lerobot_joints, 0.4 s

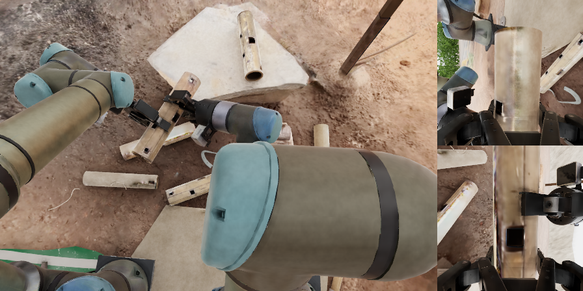R joints 91 -63 131 -198 -34 45, 505 131 127, 34 84 -42, 16 39 91, 59. L joints 90 -71 111 -97 -144 40, 433 149 127, -32 -80 -50, 19 47 -86, 58. Camera 161 -45 796, 33 5 -94, 8 -100 -2
{"right_j1.pos": 90.6, "right_j2.pos": -62.8, "right_j3.pos": 131.2, "right_j4.pos": -198.2, "right_j5.pos": -33.7, "right_j6.pos": 45.4, "right_grip.pos": 67, "left_j1.pos": 90.0, "left_j2.pos": -71.2, "left_j3.pos": 111.1, "left_j4.pos": -97.2, "left_j5.pos": -143.9, "left_j6.pos": 39.7, "left_grip.pos": 66}

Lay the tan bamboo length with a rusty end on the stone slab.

{"right_j1.pos": 87.2, "right_j2.pos": -65.6, "right_j3.pos": 129.8, "right_j4.pos": -181.7, "right_j5.pos": -35.3, "right_j6.pos": 31.2, "right_grip.pos": 22, "left_j1.pos": 93.7, "left_j2.pos": -69.5, "left_j3.pos": 103.1, "left_j4.pos": -88.3, "left_j5.pos": -137.9, "left_j6.pos": 45.8, "left_grip.pos": 100}
